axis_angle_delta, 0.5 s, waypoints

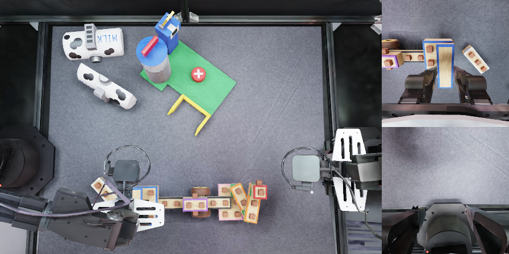R -9 -308 194, 1 0 -100, 100 0 1, 53. L -108 124 131, 1 0 -100, -1 100 0, 31. Camera 2 -9 844, 12 0 -99, 0 -100 0

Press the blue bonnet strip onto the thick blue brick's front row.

right position: 0.0 0.0 0.0; rotation: 1.00 -0.03 -0.01 0.1; gripper: 5.4
left position: 0.1 -0.1 -0.8; rotation: 0.24 0.88 0.41 0.2; gripper: 0.0
